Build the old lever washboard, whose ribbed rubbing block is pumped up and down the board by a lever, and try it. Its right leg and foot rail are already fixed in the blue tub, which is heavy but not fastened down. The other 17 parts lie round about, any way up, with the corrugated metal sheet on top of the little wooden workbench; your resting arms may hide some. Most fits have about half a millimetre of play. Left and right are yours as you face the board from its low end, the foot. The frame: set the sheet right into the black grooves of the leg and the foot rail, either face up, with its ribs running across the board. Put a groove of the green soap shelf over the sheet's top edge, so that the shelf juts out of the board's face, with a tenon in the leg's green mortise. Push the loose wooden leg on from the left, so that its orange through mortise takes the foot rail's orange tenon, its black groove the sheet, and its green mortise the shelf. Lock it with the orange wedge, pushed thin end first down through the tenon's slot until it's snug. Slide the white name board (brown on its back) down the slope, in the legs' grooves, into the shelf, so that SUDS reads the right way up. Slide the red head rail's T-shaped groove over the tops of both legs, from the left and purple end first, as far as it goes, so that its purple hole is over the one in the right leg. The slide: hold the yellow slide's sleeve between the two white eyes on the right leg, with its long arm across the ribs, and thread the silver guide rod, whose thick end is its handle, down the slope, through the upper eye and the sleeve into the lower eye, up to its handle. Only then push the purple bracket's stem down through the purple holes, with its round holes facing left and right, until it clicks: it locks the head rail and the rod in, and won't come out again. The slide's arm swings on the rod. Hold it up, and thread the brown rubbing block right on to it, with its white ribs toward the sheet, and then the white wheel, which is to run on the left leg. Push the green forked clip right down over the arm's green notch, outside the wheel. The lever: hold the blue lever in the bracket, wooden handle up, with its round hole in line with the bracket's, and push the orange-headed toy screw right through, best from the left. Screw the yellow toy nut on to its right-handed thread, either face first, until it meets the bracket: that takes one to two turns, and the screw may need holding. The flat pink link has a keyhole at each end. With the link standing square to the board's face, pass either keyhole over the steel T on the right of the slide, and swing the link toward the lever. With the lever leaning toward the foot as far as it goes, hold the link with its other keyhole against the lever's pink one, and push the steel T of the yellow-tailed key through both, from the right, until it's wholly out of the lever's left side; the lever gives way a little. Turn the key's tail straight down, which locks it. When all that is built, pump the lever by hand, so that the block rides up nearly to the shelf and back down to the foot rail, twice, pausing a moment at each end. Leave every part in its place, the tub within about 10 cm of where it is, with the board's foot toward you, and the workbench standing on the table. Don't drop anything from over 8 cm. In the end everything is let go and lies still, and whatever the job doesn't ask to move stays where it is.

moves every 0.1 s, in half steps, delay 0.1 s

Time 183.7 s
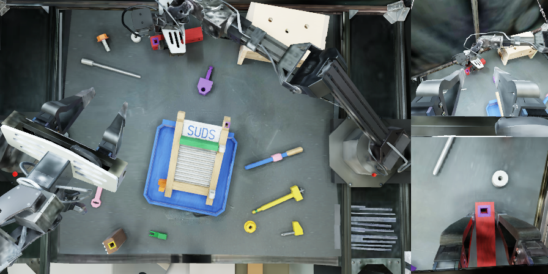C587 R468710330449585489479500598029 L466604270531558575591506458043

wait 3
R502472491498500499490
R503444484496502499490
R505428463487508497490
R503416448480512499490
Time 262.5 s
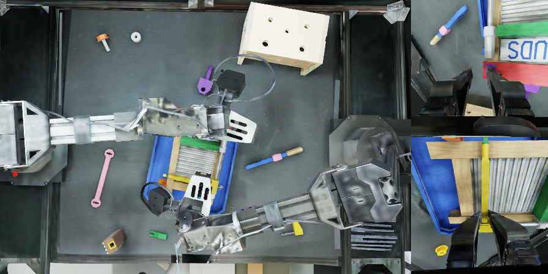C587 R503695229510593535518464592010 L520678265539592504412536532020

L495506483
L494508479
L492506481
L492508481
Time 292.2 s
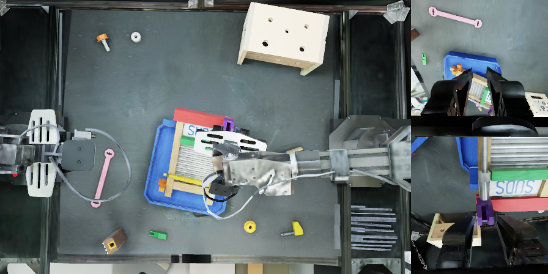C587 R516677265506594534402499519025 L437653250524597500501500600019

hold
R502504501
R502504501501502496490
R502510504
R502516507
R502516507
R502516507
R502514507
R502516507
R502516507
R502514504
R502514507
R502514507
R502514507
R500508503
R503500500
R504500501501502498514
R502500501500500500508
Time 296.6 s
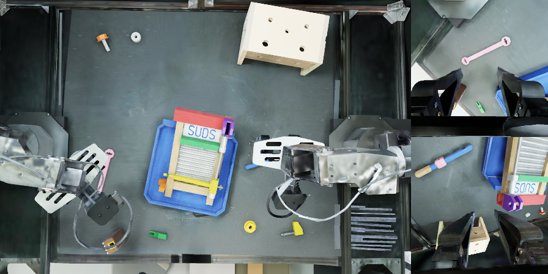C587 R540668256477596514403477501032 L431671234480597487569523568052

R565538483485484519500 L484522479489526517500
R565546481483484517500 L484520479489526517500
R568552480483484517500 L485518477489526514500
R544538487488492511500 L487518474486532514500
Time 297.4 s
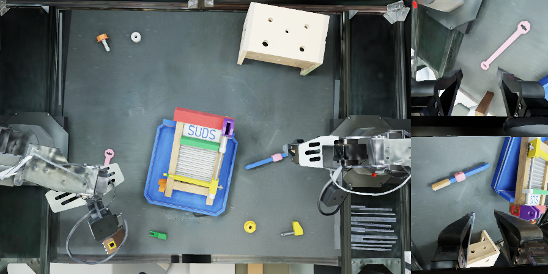C587 R553675253461592501408461493032 L429679227458589482583545533052

R503512497 L497516466475538515500
R501508498 L498516465473536514500
R501506498 L501514464471536513500
R503504500 L503514464470534512500
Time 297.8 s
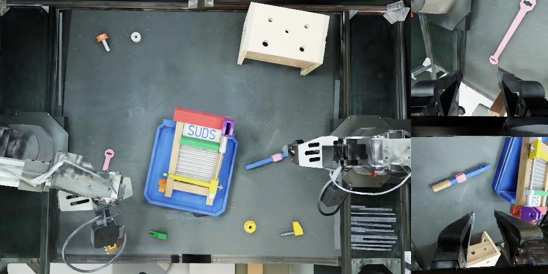C587 R553676253462592500408462494032 L430682222447582479583555506052

R500502500 L505514463468534510500
L508514462467534509500
L508512462464532509500
L510512462464532506500
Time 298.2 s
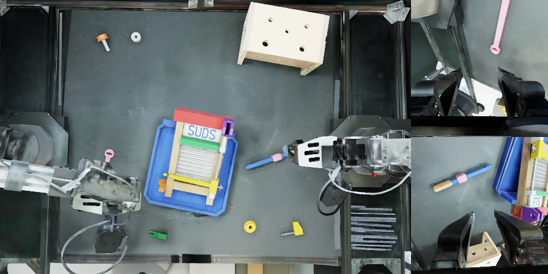C587 R553676253462593500408462494032 L433685217438575476579558479052

L513512462464530506500
L514512460462530505500
L514512460462528505500
L516512461462528502500
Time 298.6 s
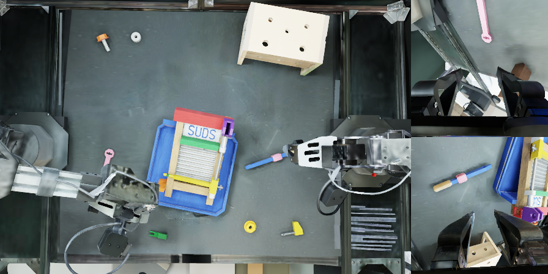C587 R553676253462593500408462494032 L437689211432568471571552453052

L517512460460528501500
L520512460460526498500
L523512459459524500500
L523510459458524497500
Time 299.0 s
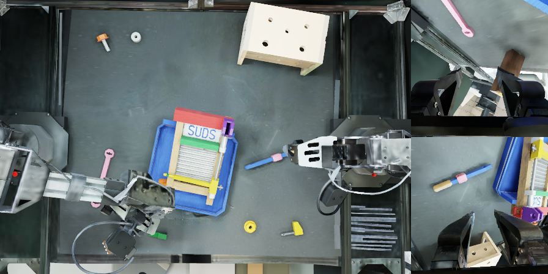C587 R553676253462593500408462494032 L442693205428561467563538432052

L523510459458524497500
L522508461461522494500
L518506466465518495500
L516502471471514494500
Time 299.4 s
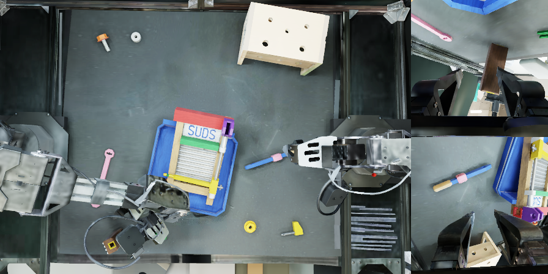C587 R553676253462593500408462494032 L448697199426556463555518418052

L505496481481510498500
L503494484486508499500
L503494484486508499500
L502494481483508499500
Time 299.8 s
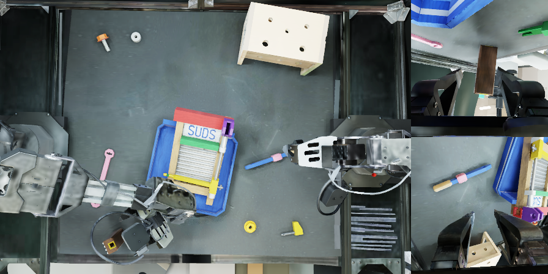C587 R553676253462593500408462494032 L450699197425554461551509415052

L503494484484508497500
L504492483484508497500
L504492483484508497500
L499490486488506498500
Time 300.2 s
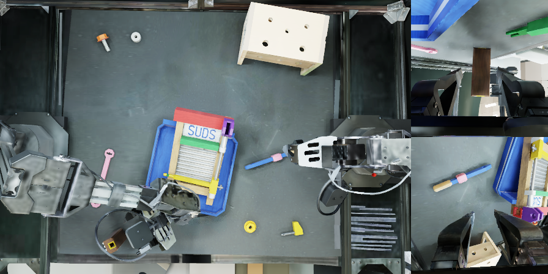C587 R553676253462593500408462494032 L452700195425552459548501412052

L495488491493504499500
L494486492
L494484492
L492484491
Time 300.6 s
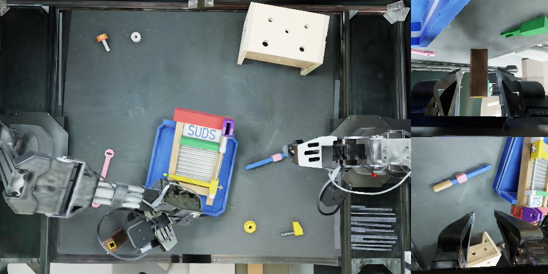C587 R553676253462593500408462494032 L453701195425552459548500412052

L491486492
L494486495
L496488499
L497490500
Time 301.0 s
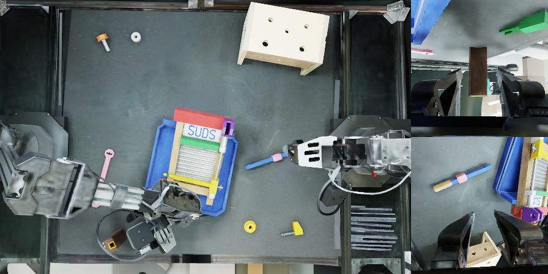C587 R553676253462593500408462494032 L452700194424551459547499412052

L497494500
L497496500
hold
hold
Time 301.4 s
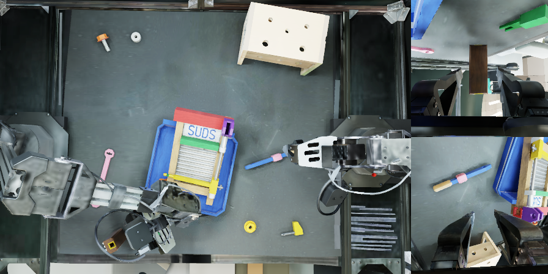C587 R553676253462593500408462494032 L452699194424551459547498412052

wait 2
L484510492
L469520485
L465524479500500503500
L468522482
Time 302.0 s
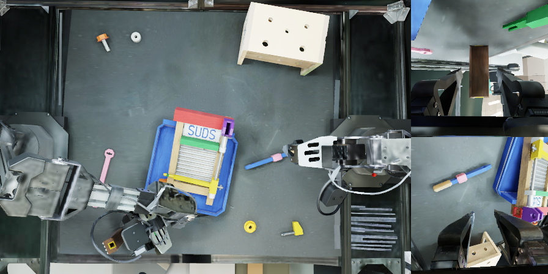C587 R553676253462593500408462494032 L448701192424551459547499412052

L480514489
L484514492
L486512491
L486512491
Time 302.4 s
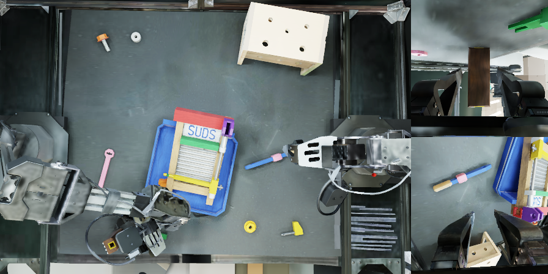C587 R553676253462593500408462494032 L444703190424550459547499412052

L486512491
L488510493
L488510493
L488510493
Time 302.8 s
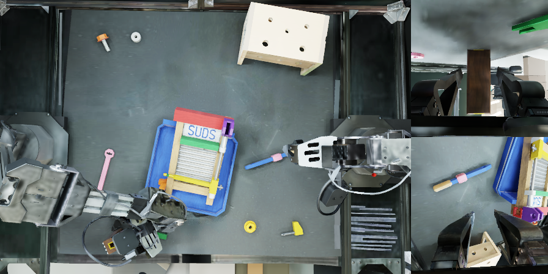C587 R553676253462593500408462494032 L442705189424550459547499412052

L491508495
L497504497
hold
hold
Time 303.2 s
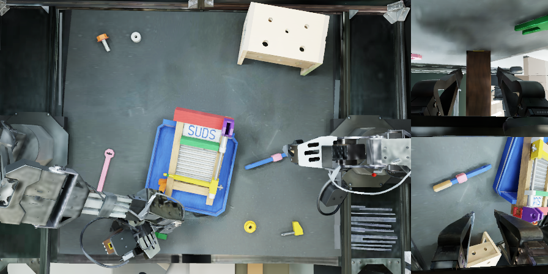C587 R553676253462593500408462494032 L441705189424550459547499412052

hold
L500502500500498500460
L500502500500498500460
L500502500500498500461
L500502500500500500465
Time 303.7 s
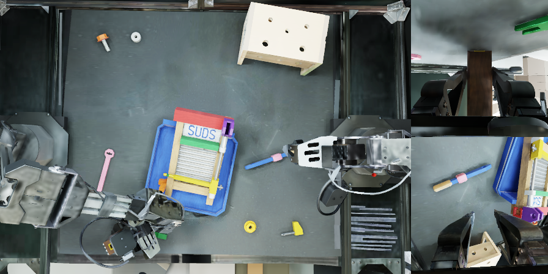C587 R553676253462593500408462494032 L441705188424550459547499412036

L499502502500500500466
L499502502500500500466
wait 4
L502472507501502496490
L503444515502502494490
L507426539505506484490
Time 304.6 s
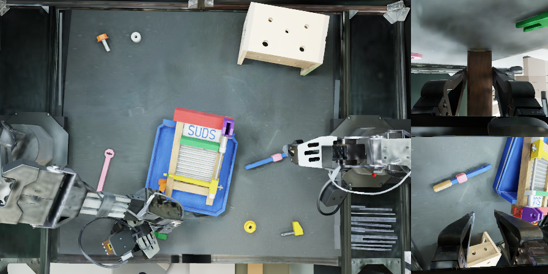C587 R553676253462593500408462494032 L441702189425552460546498411035

L512428561508510478490
L515442577511512470490
L518454582514514467490
L513468563510512475490
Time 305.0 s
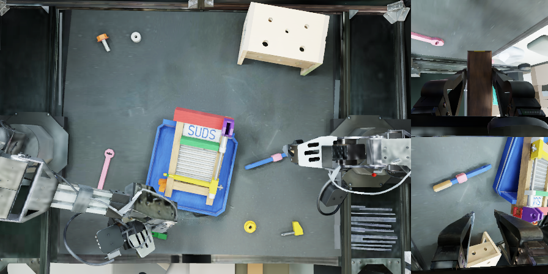C587 R553676253462593500408462494032 L442692200431565469538496408035

L515474561512512473490
L516472570513516469490
L520470576513518462490
L522472577514518460490
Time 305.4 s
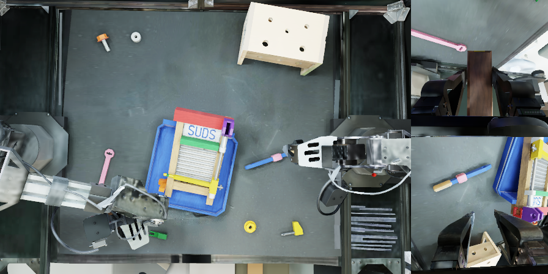C587 R553676253462593500408462494032 L445687211442579480528496404035

L521476572516516459490
L521480569516516459490
L521484563514518460490
L523488560516518461490
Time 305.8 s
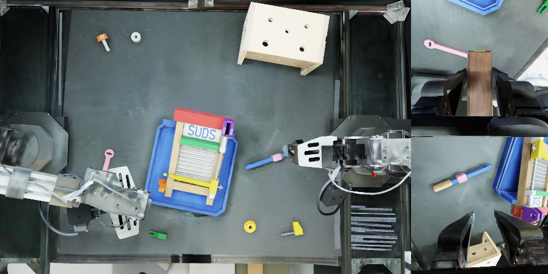C587 R553676253462593500408462494032 L448683222462592492516498401035

L523492555516518461490
L522494552516518461490
L522498546516518459490
L521502541514518460490
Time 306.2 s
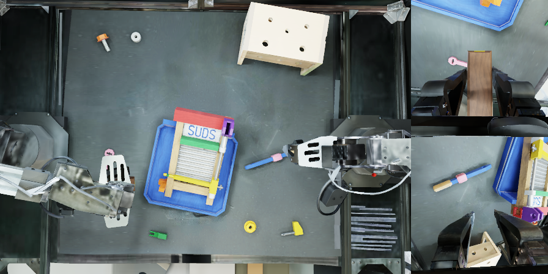C587 R553676253462593500408462494032 L451682231485599503505504400035

L522508533516520461490
L523512529516520461490
L522514523516522461490
L523516519517520460490
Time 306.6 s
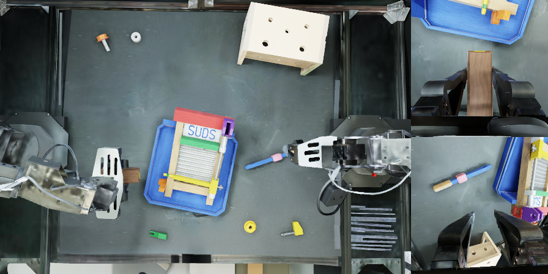C587 R553676253462593500408462494032 L454683236509599512494512401035

L524520515517520460490
L522526511516520461490
L522530505514520460490
L522532502514520460490
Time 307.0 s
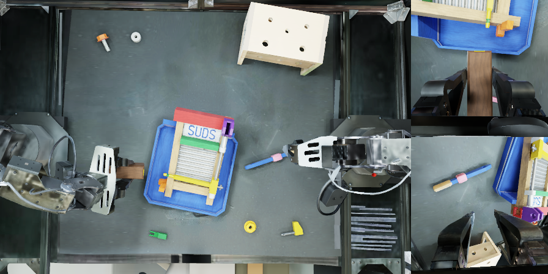C587 R553676253462593500408462494032 L457686239534592518488523403035

L522536495515522463490
L522540489516522464490
L523540488514520473490
L522540489513518485490
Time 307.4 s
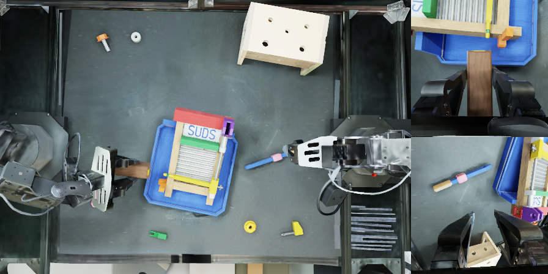C587 R553676253462593500408462494032 L460691238556580520486533407035

L522534492510512490490
L515526494507508495490
L513522497506506499490
L514522499504504501490
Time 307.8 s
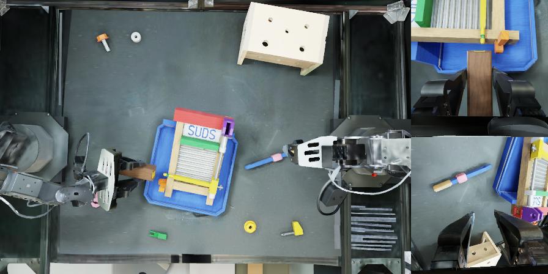C587 R553676253462593500408462494032 L463695237562576519483537408036

L514522501
L516522503
L517520504
L516518505
